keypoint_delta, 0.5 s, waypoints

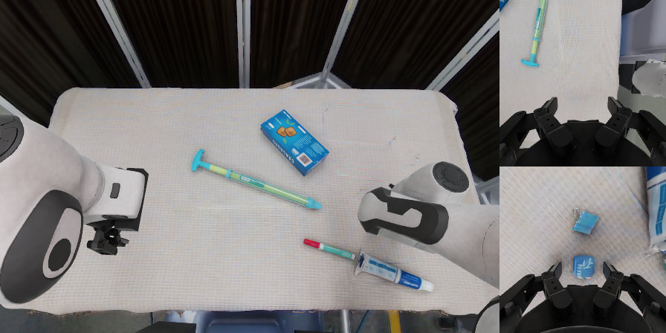R 396 848 183, 1 100 -1, -68 0 -74, 72. L -234 561 113, 1 100 -1, -4 -1 -100, 85. Camera 870, 1 93 37, 100 -1 0

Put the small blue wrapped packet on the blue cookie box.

R500501500470499471526499533
